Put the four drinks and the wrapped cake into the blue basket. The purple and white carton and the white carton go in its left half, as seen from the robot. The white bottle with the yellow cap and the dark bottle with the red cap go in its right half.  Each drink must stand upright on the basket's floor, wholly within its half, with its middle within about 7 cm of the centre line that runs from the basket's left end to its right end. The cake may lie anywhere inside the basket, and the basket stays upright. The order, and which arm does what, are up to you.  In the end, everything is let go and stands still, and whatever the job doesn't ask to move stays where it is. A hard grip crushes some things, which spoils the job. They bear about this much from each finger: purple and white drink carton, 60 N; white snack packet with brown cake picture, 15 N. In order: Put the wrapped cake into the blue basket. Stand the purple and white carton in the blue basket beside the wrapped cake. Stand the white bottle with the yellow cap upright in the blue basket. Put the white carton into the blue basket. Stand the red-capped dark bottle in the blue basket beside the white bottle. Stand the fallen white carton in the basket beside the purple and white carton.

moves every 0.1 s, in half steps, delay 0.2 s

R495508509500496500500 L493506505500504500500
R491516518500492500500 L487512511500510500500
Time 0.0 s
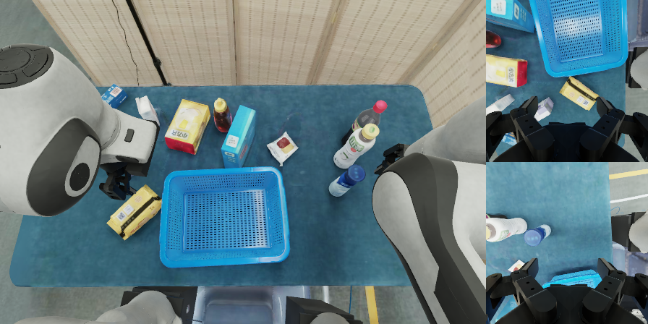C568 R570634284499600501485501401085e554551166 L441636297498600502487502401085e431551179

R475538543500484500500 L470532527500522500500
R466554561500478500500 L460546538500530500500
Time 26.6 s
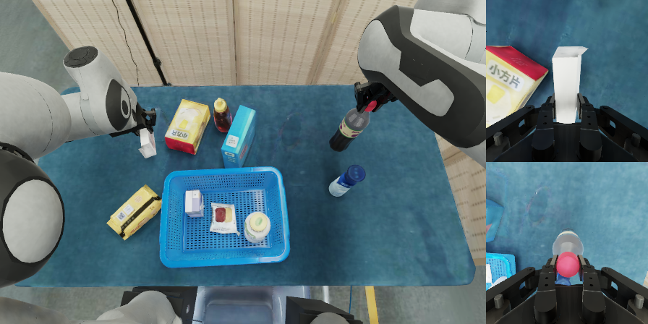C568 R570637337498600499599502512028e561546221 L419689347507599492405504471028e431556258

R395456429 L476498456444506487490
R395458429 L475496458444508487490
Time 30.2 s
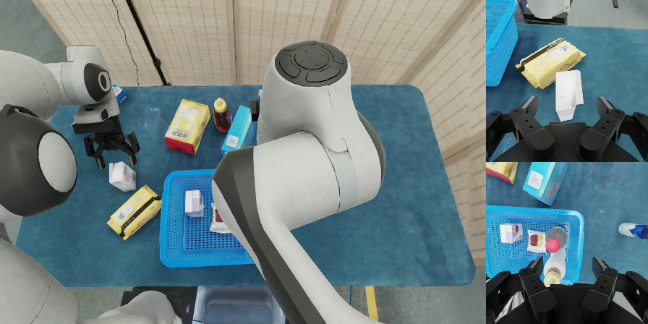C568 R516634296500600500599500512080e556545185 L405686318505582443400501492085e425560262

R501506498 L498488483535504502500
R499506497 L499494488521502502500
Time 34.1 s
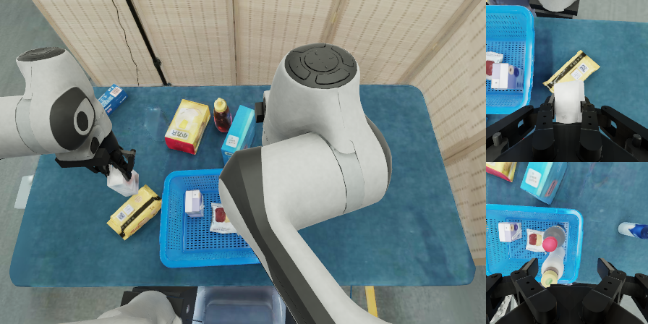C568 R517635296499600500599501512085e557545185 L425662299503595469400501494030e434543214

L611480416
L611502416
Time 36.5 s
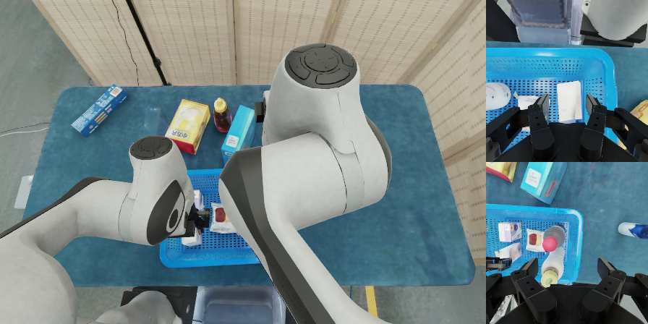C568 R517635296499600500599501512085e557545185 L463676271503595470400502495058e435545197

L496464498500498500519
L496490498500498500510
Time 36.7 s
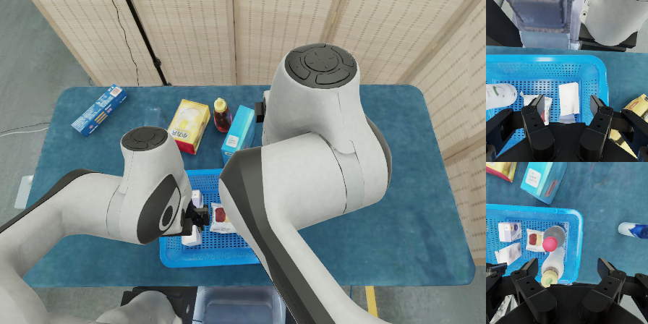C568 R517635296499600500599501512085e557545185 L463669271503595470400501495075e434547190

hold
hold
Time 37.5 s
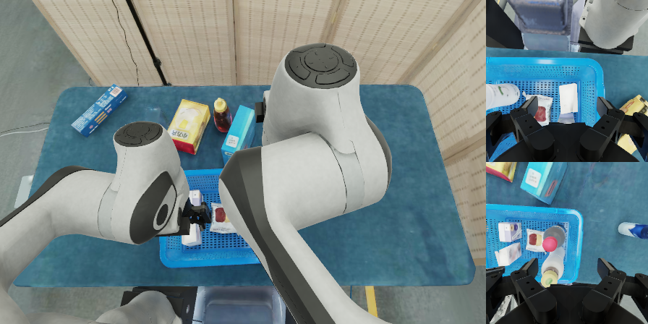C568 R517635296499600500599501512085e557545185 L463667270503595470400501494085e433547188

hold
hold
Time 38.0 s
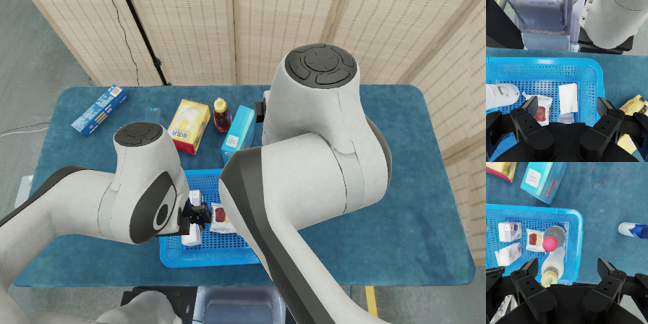C568 R517635296499600500599501512085e557545185 L463667270503595470400501494085e433547188

done
